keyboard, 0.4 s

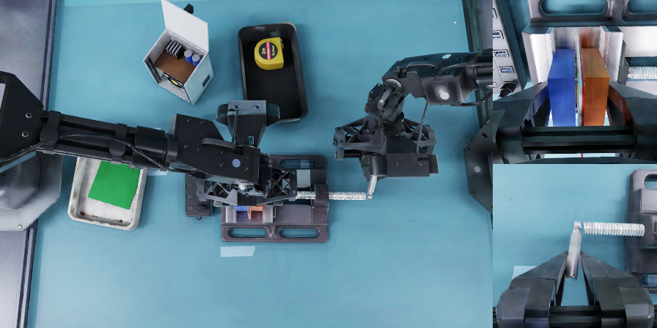R 198 741 145, 1 88 -48, -100 0 -2, 9. L -18 737 110, 0 100 0, 100 0 -1, 46. Camera 806, -3 98 22, 100 3 0

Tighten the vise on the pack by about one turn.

R> f13 w5 k18 x9 L> x44
